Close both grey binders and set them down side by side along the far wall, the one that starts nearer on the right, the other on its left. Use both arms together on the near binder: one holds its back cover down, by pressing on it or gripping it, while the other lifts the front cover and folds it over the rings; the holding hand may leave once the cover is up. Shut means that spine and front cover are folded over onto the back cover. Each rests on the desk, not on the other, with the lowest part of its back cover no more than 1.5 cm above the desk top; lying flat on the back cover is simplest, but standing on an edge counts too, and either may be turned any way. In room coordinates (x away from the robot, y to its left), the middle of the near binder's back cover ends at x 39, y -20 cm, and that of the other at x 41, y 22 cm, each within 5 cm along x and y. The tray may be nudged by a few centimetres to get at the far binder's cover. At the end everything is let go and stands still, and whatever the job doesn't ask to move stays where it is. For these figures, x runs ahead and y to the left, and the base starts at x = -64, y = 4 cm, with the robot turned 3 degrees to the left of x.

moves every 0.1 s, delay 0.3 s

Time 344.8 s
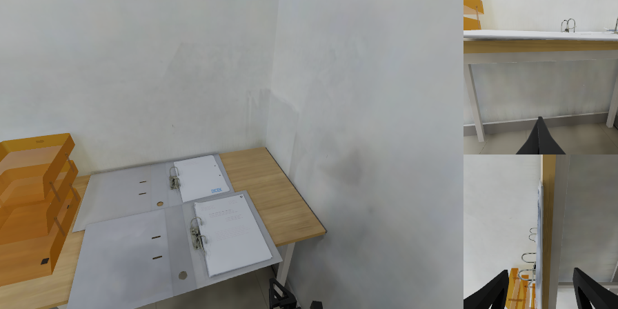C535 R526679339471500596501600500057e559653182 L418695310487492599599500513000e451645165 E502538

E580597
E542550
E504508
hold
hold
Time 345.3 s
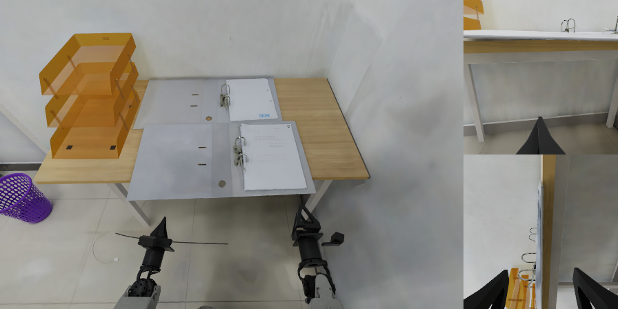C553 R555673326496500600501600500057e546648166 L442690326513492599599500487000e438640178 E515553

R498498510501500501491 L499494508501500499500
R494497520501500501491 L497489516503500499500
R493495531501500501483 L495484524505500499500
R492492533501500501488e511507529 L494482527505500500500
R494492530501501500493e515506526 L494484524504500500500
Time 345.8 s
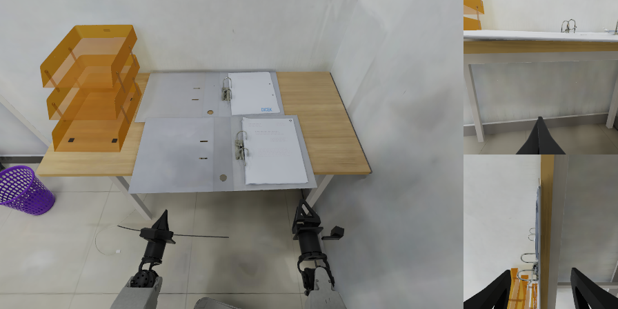C554 R555674327497500600501600500050e546648168 L443689328514492599599499486000e438640179 E516555

R499496517 L497490514
R506499513500501499487 L497493511502501500500
R501501512499500500487 L498493511502501500500
R499500513499500501493e513502512 L496493512502500500500e505503510
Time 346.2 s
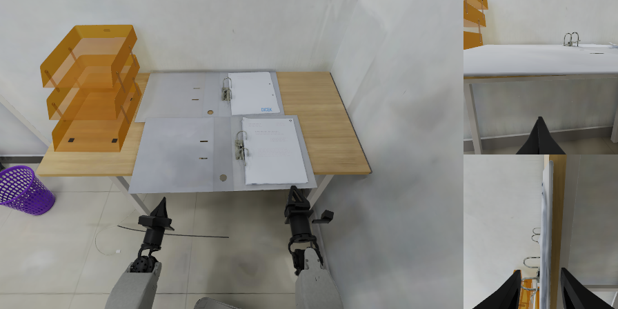C554 R551671339497498600499600502035e548650178 L441683337514485598599500486000e436643186 E516555

R500495513e516502511 L497492511e507503509
R501496510 L499493509502499499500
R506498508 L501496507
R501500508 L501497506
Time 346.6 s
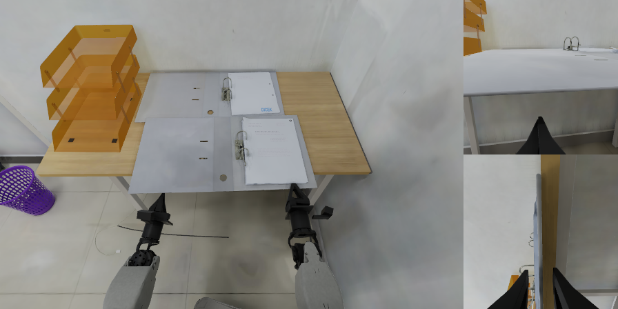C554 R551672343498499600498600501022e550651182 L440681341514483597599501485000e436644189 E516555

R499499508 L500496506501500499500
R499499507e511500507 L499495506
R499496505500500500478e510500505 L500497505
R501497502500499499478 L500498502
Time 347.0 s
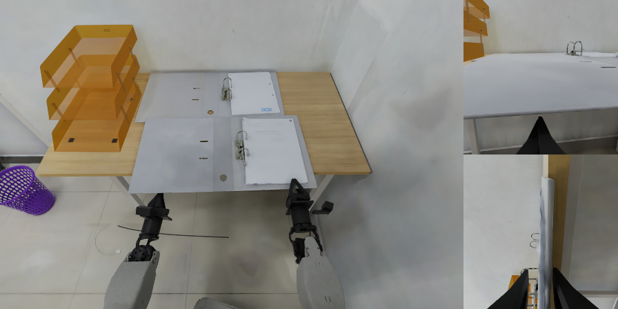C554 R553672346498499600500600501022e553652185 L439679343514481597599500486000e437645191 E516555

R505497501501500499491
R502497500
R501497500
R501498500
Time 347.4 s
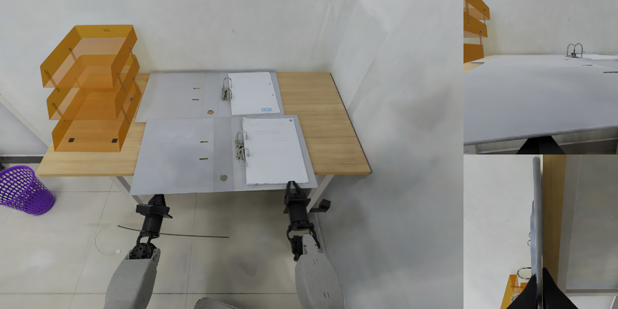C554 R551673348497500600500600500004e555652186 L439678345514480597599499486000e437645192 E516555

R501498500
R501498500
R501498500 L500498501
R501498500
R501498500
R501498500
R501498501
hold
R500498501
R500498500
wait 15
R503498497 L504491496500502500500
R506498493 L507484493500504500500
R511498488 L510474488501506500500
R513499485 L512469484501507500500
R518500479 L521459480501510500500
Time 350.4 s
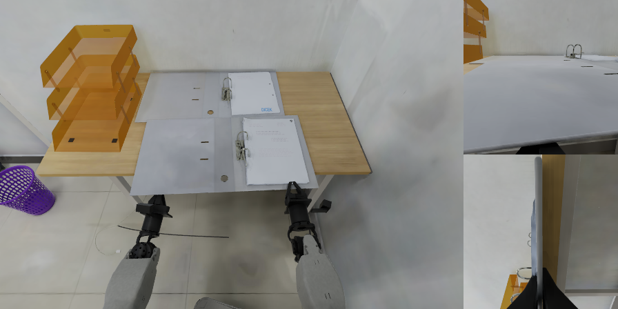C554 R552673347497500600500600500003e556652185 L440677345515481597599499484000e436645191 E516555

R522500476 L527453477502513500500
R525501484 L534450486502514500500
R524501494 L535452497502514500500
R522500501 L539451504502514500500
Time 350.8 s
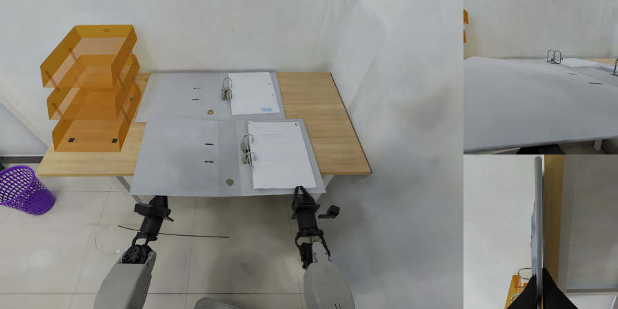C554 R558672341498500600498600500003e558651180 L448666338528482594596498472000e431641185 E516555

R521500502 L542451506502514500500
R521500502 L547455505500513501500
R520500502 L549458505499512502500
R518500502 L553461505499512503500
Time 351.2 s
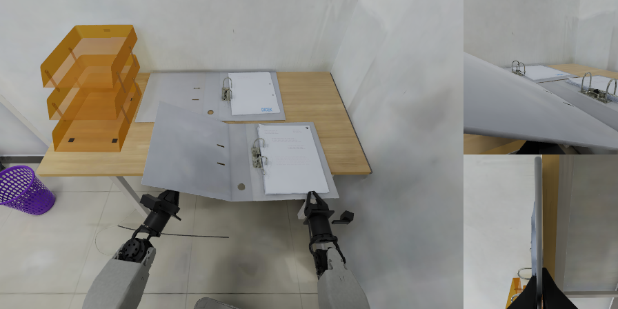C554 R567673338498500600499600500003e563651177 L464652336547484587588498453000e423638183 E516555

R517500502 L554464505499512503500
R511499502 L555467506498513504500e500509532
R506499502 L556469506497514505500e500510538
R498499501 L557475507496515506500
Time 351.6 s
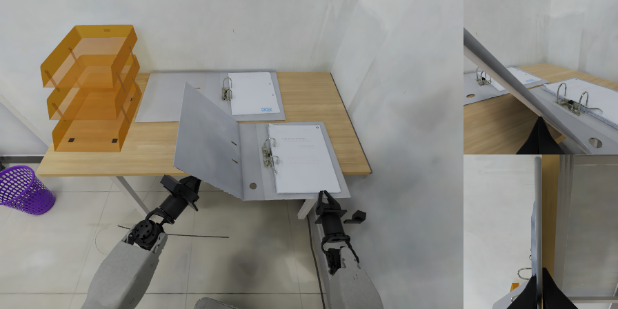C554 R577673339500500600500600500003e567651178 L483640338561490579579498439000e419639191 E516555

R493499501e495499501 L557481507495516507500
R492499500e494499501 L553490509495516509500
R491499500 L547496509495514510500
R491499500 L529498508497508507500
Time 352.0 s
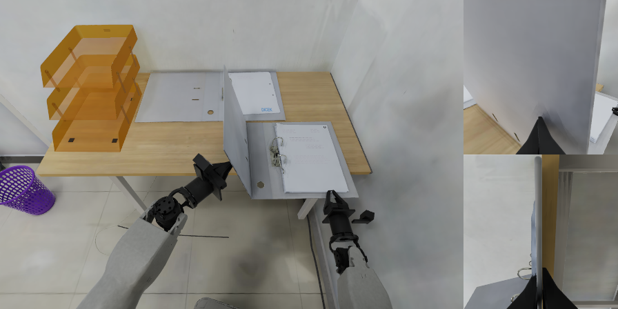C554 R582673339501500600500600500003e570651179 L506632340576500565565498424000e419643206 E516555

R491499500 L528499509497506508500
R492499500 L522501506497504506500
R494499500 L531502506496506508500
R495499500 L524499506497504507500
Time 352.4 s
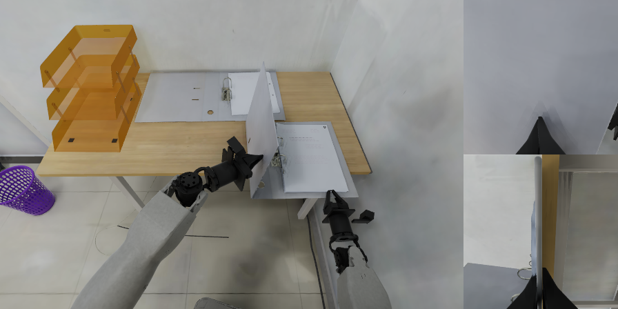C554 R582673339501500600500600500003e569651179 L523631342585514551552499414000e420646224 E516555

R497499500 L529501510497504508500
L524501510498503507500
L535506515496505511500
L542515522494505514500
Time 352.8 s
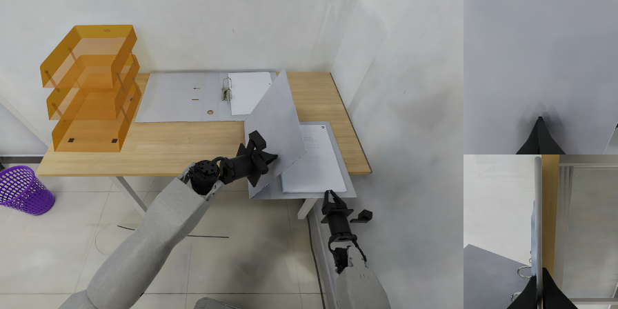C554 R581673339499500600500600500003e568651179 L533633343586526544546498411000e424646236 E516555

L551525527492505517500e537492563
R499499500500500500514 L548532531493502518500e541492557
R500499500500500500509 L545535532494499518500e544491551
R503499491499501500519 L540541530494497518500e544492541
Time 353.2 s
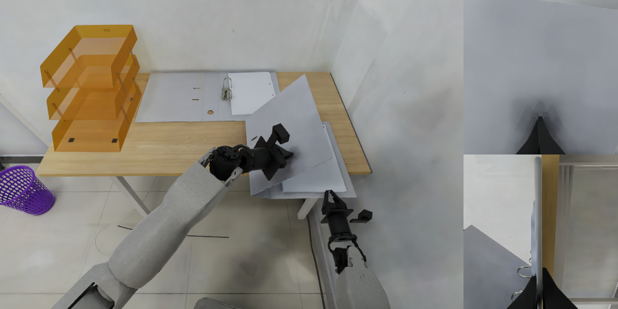C554 R581673339499500600500600500003e568651179 L546635346586538535538498408000e430646250 E516555

R511501482499503500512 L534545526494496517500e541493531
R511502473499502500507 L521541518495495513500
R510504469 L511535509496496509500
R509504474 L505527504498497507500
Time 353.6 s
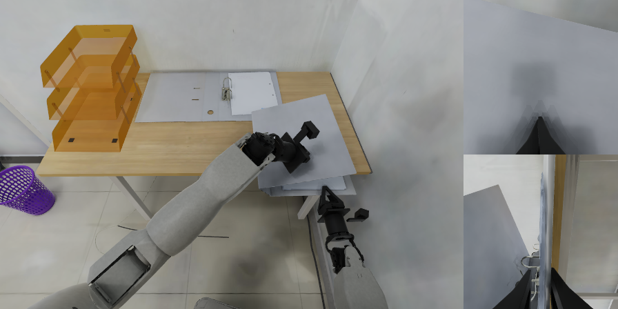C554 R577671339496499600499600501020e568651177 L562649355576558530537498407000e443644265 E516555

R508503481 L501522504499497507500
R507502487 L499517503499498506500
R508499491 L499515503498498505500
R508500493 L498511503499498504500
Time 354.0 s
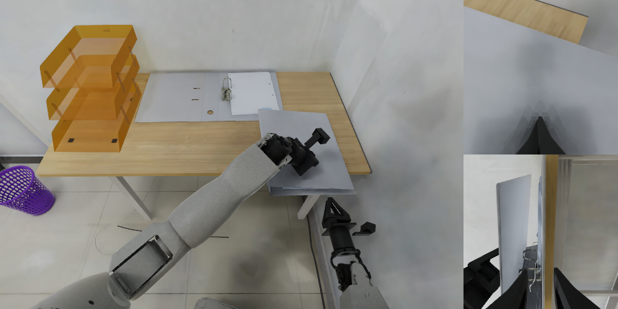C554 R579673328497500600499600500023e568649169 L568660357568567529541498409000e452643269 E516555

R508500495 L498509502500498503500e498497503
R507501497 L497506502e496497504
R507501498 L495505502
R507500499 L495505502
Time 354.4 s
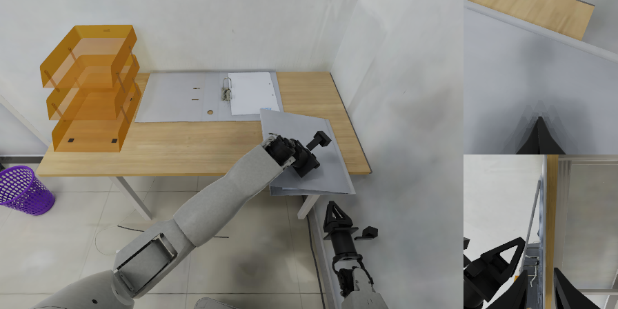C554 R579672326497499600499600501023e568648166 L569664358565570529542498409000e454643270 E516555

R507500499 L496504501
R505500499 L496504501
R502500499 L497504502
L497503502
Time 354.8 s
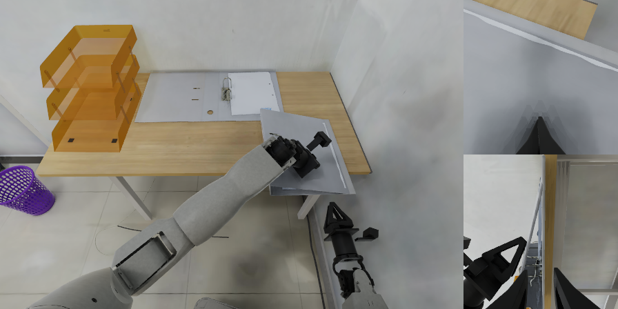C554 R580672325497499600499600501023e568648165 L569664358565571529542499409000e453642271 E516555

L497503501
L497503501
L497503501
R501493497500500500489 L493493500
R501486493500500500489 L490482499
R499475492500500500482 L485466497
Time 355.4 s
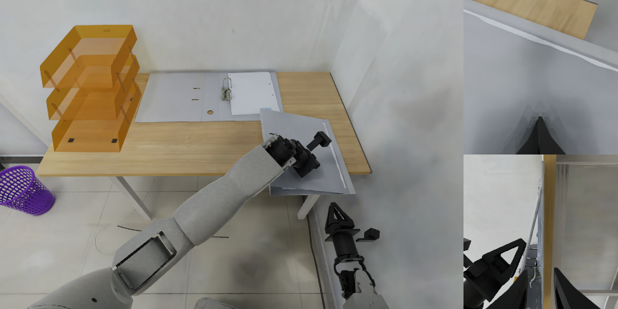C554 R580672325497500600499600500023e569648165 L569664358565571529542499409000e453642271 E516555

R496469492500500500488 L485451495501499498500
R491464496 L473444495503495496514e432460543
R489464500 L457437502507487494509e438475516
R489468502 L450447498508483492513e446490489
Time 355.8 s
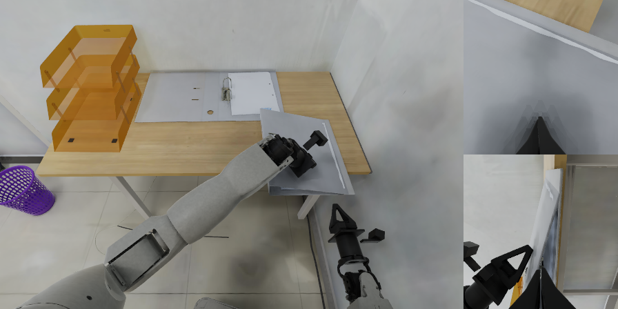C554 R580666323498500600499600500001e569647162 L565663356562573529544498410000e447640274 E516555

R490470502e489499500 L453464488507483491506e457503469
R490473502e488500501 L463483481504485492512
R490473502 L472489479503487492509
R491473502 L475483484504487491513e480506467
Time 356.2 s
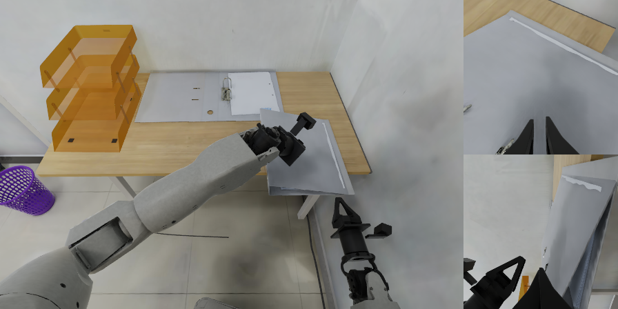C554 R578653322498500600500600500000e568646160 L550643360559565548560504420013e429634278 E516555

R491472503 L474479486505486490509e479501473
R492476503 L475480491505488492510
R493479502 L477482493505490493506
R495484502 L489488490502494494506
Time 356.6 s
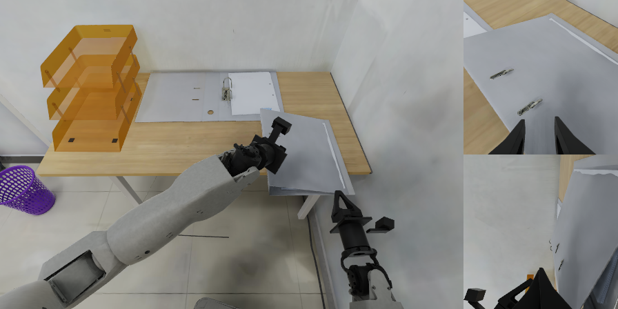C554 R574644323498500600499600500000e565646160 L535640356551557564577503436028e420638263 E516555

R497487502 L494490491501496495500e490496495
R497492502 L499490494501498496500e491493503
R498494502 L500487498502499498500
R499496501 L502488499
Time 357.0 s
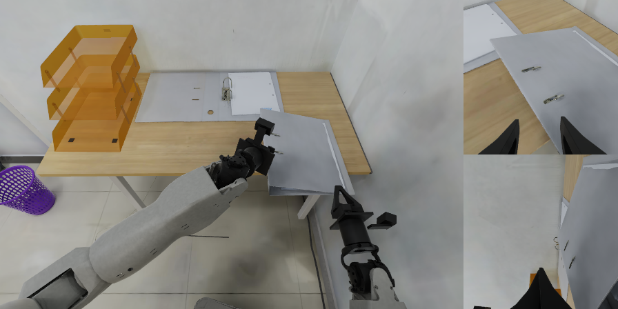C554 R572638323498500600499600500000e564647160 L525637354544550574586501448037e414638256 E516555

R499496501 L507489497501501497500
R499497501 L507490497500502497500
R500497501 L507490497500502497500
R500497501 L506490497501501497500
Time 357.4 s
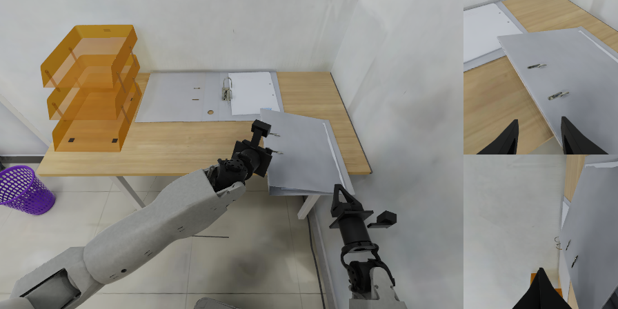C554 R571637323498500600499600500000e564647161 L523636354542549576587502451038e412637256 E516555

R500498500 L505492498
L504495499
L502497499
L501497499
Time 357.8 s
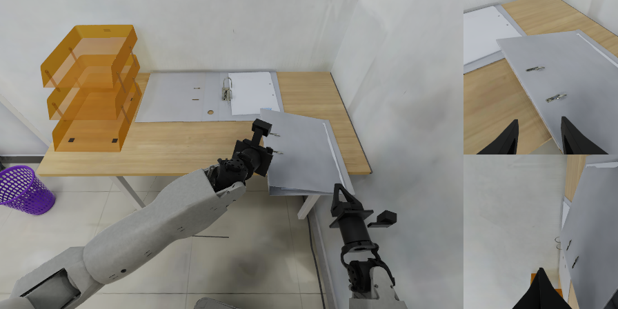C554 R571636324498500600499600500000e563647161 L524635354543548576587501450038e412637256 E516555

L501498500
hold
hold
B504505499
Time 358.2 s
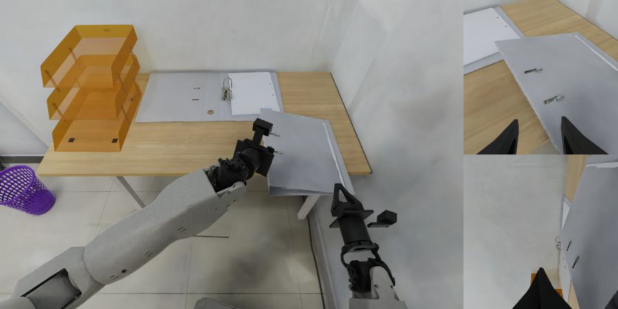C554 R571636324498500600499600500000e563647161 L525634354544548576587500450038e412637257 E516555

B507509499
B509513499
B511515498
B512516497
B512516498
B512516498
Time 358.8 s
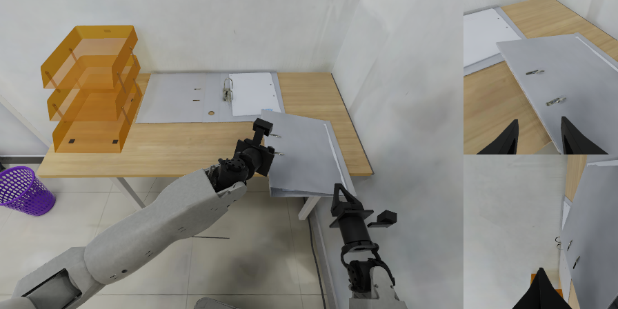C554 R571636324498500600499600500000e563647161 L525634354544548576586500450038e412637257 E516555

B512516498
B511516498
B511516498
B511516498
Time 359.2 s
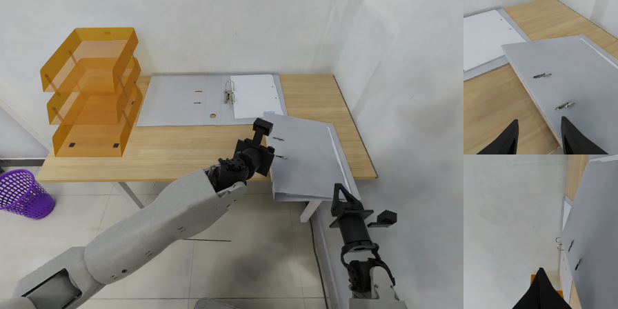C554 R573635325498500600499600500000e566646162 L527633355544548576587500450038e414636257 E516555

B512516498
B512516497
B512516497
B512516498
